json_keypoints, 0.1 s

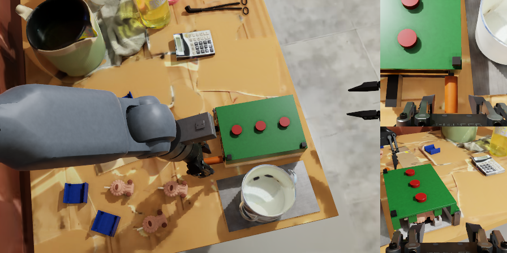R 494 -298 130, 14 83 -53, 99 -16 0, 55. L 378 11 43, 6 -33 -94, -98 -18 0, 46. Camera 158 -8 868, 35 8 -93, 3 -100 -7
{"right": {"points": [476.8, -398.2, 194.0, 456.6, -291.8, 130.0, 530.7, -304.2, 130.2]}, "left": {"points": [370.9, 50.2, 156.4, 345.1, 4.5, 43.4, 410.4, 16.8, 43.1]}}

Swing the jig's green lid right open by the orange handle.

{"right": {"points": [476.8, -398.4, 193.8, 457.2, -292.1, 129.9, 530.1, -304.3, 130.1]}, "left": {"points": [371.3, 50.4, 157.2, 367.5, 8.2, 44.3, 390.6, 12.6, 44.3]}}
